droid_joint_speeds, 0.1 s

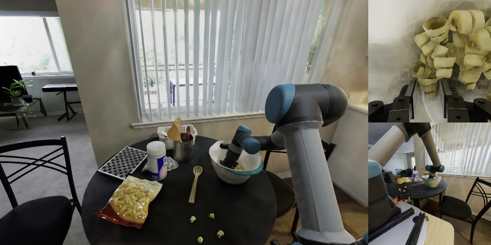R joints -194 -48 98 -132 -70 -25, 642 69 34, -4 35 -93, 17 -92 -36, 24. Camera -97 527 744, 88 -25 -41, -27 -96 0

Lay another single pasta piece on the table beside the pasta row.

[-0.01, -0.01, 0.04, -0.04, 0.02, -0.06, 0.79]
